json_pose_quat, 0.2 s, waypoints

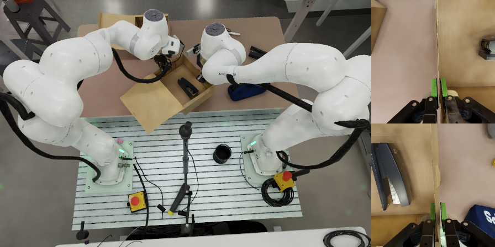R 287 -110 104, -1 -1 -100, 59 -81 0, 8. L 363 103 105, 0 0 -100, -80 -60 0, 4. Camera -295 28 1081, 35 -2 -94, -6 -100 0
{"right": {"position": [0.287, -0.110, 0.104], "rotation": [0.002, 0.951, 0.310, -0.004], "gripper": 0.008}, "left": {"position": [0.363, 0.103, 0.105], "rotation": [0.002, -0.894, 0.448, 0.001], "gripper": 0.004}}

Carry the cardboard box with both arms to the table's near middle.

{"right": {"position": [0.287, -0.110, 0.091], "rotation": [-0.001, 0.951, 0.310, -0.002], "gripper": 0.000}, "left": {"position": [0.364, 0.102, 0.092], "rotation": [0.001, -0.895, 0.447, 0.001], "gripper": 0.000}}
